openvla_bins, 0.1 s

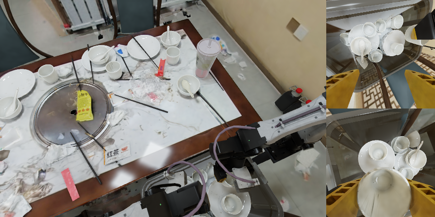R 260 267 721, 2 84 54, -99 10 -12, 72. L 84 317 628, 41 38 83, 90 -33 -29, 93. Camera 1100, 0 -47 -88

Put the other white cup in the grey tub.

128 133 135 128 127 126 157 128 128 128 128 128 128 255
